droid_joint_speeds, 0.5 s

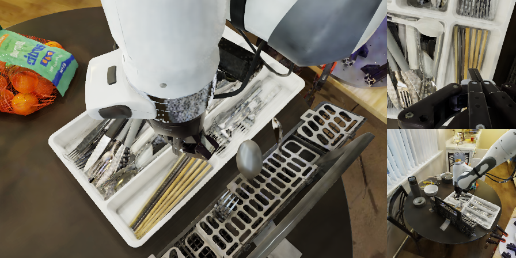R joints -9 19 14 -122 -7 141 0, 569 47 131, 0 -2 -100, -21 98 -2, 0. Camera 668 192 536, -31 -34 -89, -75 66 0

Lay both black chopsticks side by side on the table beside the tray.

[0.06, 0.28, -0.07, 0.04, -0.10, 0.24, 0.08, 1.00]
